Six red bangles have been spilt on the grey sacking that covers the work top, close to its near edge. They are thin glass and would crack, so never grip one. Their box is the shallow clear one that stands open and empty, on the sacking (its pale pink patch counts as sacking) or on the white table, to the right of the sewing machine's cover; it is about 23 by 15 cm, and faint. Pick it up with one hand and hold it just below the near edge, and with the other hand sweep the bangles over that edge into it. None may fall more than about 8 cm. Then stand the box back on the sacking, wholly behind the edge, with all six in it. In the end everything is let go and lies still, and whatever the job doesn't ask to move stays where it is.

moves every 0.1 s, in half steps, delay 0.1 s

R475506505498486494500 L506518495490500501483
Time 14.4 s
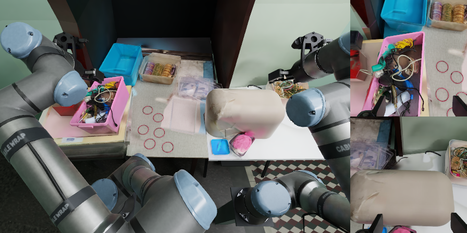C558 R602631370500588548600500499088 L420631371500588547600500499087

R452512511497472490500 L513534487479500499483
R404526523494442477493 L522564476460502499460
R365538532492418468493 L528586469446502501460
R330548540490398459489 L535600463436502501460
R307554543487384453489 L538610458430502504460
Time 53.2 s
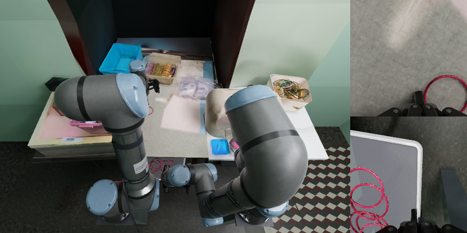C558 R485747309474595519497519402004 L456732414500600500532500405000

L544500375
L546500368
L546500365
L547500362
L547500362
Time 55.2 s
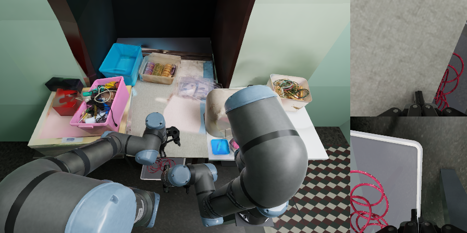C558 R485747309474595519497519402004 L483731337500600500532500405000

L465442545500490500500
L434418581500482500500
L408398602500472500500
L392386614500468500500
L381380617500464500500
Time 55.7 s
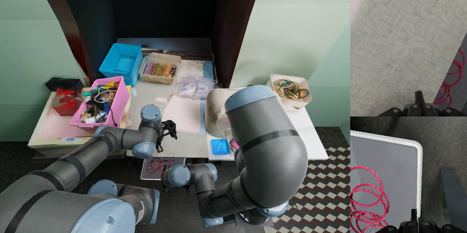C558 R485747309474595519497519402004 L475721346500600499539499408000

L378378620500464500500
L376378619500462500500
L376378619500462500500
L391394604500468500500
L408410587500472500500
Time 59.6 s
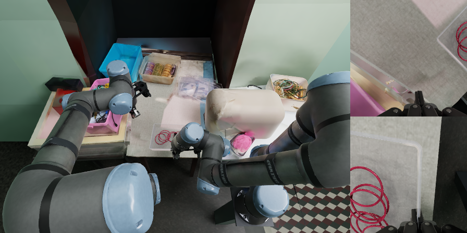C558 R497724342475595519497519402004 L449695372500600500562500422000

R498532517
R499520508
R501512504
R501506502
hold
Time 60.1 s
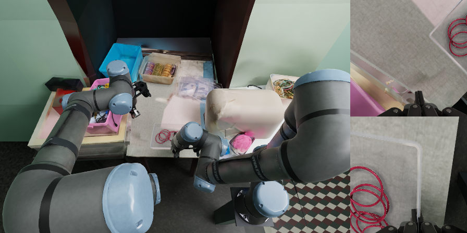C558 R497728344474595519497519402004 L449695372500600500562500422000

hold
hold
R500500500500500500523 L500496500500500500540
R500500500500500500523 L500494500500500500540
R500500500500500500523 L500490500499500498540
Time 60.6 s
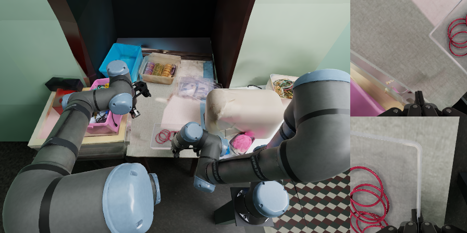C558 R497728344474595519497519402004 L449695372500600500562500422000

R500500500500500500523 L500488500502500499540
R507478496500500500511 L500486500502500499540
R514456491 L500486500502500499540
R523424486500500500509 L498486501500500500540
R527402483500500500509 L500484503500500500540
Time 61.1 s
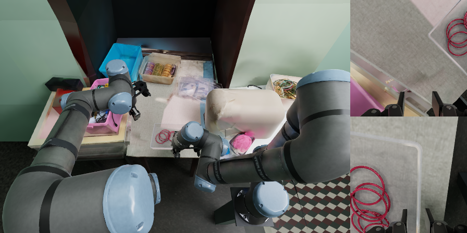C558 R498724343474595519497519402027 L449693371500600500562500422052

R536374481500500500540 L500484503500500500540
R542354478500500500540 L500484503500500500529
R541364481500500500540 L500484500500500500514
R539378481500500500540 L500486500500500500507
R528414487500500500539 L500488500
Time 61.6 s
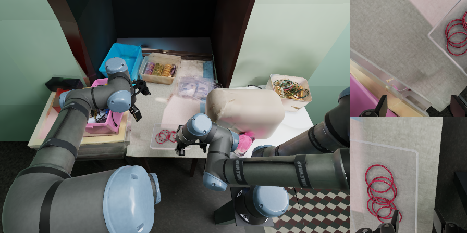C558 R503707341475595518497518402063 L449691372500600499562499422086

R518444490500500500524 L498492501
R509470495500500500515 L500494503
R503484497500500500512 L500496503
R502492499 L500496503
R500494500
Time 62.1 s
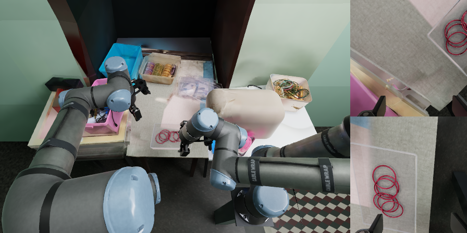C558 R506700340475595518497518402088 L449691372500600499562499422087

hold
hold
hold
hold
hold
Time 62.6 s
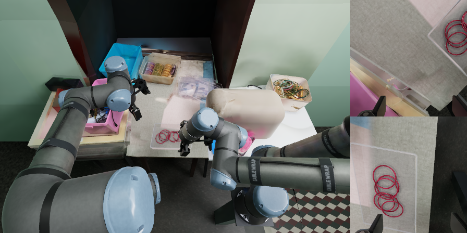C558 R506700340475595518497518402088 L449690372500600500562500422087

hold
hold
hold
hold
hold
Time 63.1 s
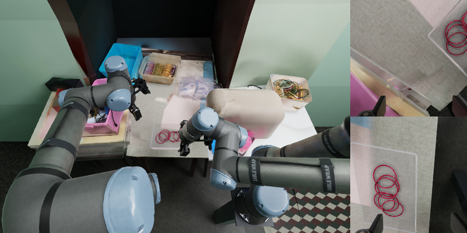C558 R505700340475595518497518402088 L449690372500600500562500422087

hold
hold
hold
hold
hold
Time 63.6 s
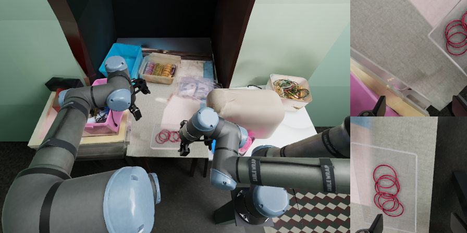C558 R506700340475595518497518402088 L449690372500600500562500422087

done
